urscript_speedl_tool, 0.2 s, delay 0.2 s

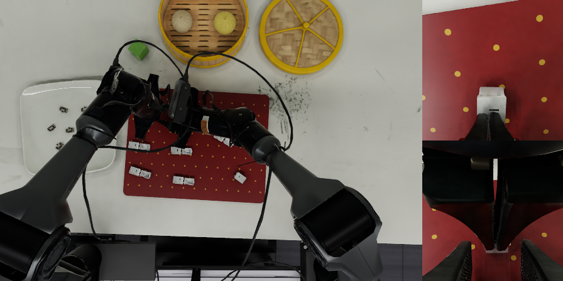R -113 669 99, -84 52 19, 22 0 97, 30. L -136 664 103, 1 100 -2, 21 1 98, 0. Camera 696, 1 100 5, 100 -1 0

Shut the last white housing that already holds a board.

speedl(in_tool([0.005, 0.001, -0.023, 0.00, 0.00, 0.00]), a=5) # right
rq_move(178) # right
speedl(in_tool([0.000, 0.002, 0.000, 0.00, 0.00, 0.00]), a=5) # left
rq_move(255) # left
